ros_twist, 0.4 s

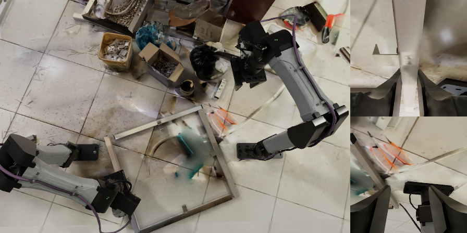R 244 -285 178, 0 0 -100, 16 -99 0, 54. L -90 202 47, 1 1 -100, -34 94 1, 20. Camera -1 4 923, 17 -4 -99, -1 -100 4

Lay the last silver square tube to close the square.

right_twist: {linear: {x: 0.000, y: 0.000, z: 0.000}, angular: {x: 0.00, y: 0.00, z: 0.00}}
right_gripper: {position: 0.054}
left_twist: {linear: {x: 0.007, y: -0.002, z: -0.001}, angular: {x: 0.00, y: 0.00, z: 0.06}}
left_gripper: {position: 0.000}
